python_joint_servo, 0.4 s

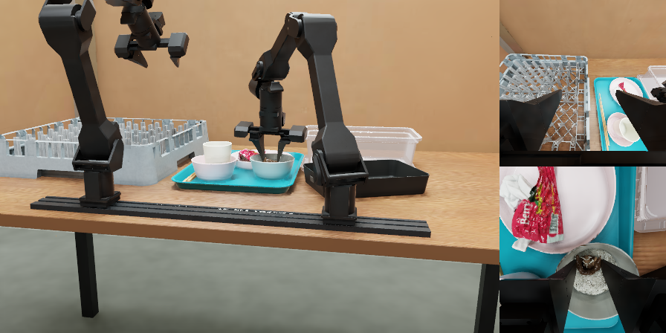R joints 29 115 83 -47 4 33, 364 -53 49, 18 3 -98, -6 -100 -4, 34. L joints 0 69 72 -44 1 -1, 347 241 294, 76 -2 -65, -1 -100 2, 86. Camera -877 -260 319, 95 20 -23, 21 -98 0
right.servo_j([0.512, 2.014, 1.441, -0.828, 0.063, 0.572])
right.gripper.move(0.034)
left.servo_j([-0.001, 1.199, 1.264, -0.774, 0.020, -0.013])
left.gripper.move(0.086)

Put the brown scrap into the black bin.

right.servo_j([0.473, 1.898, 1.546, -1.047, 0.056, 0.533])
right.gripper.move(0.028)
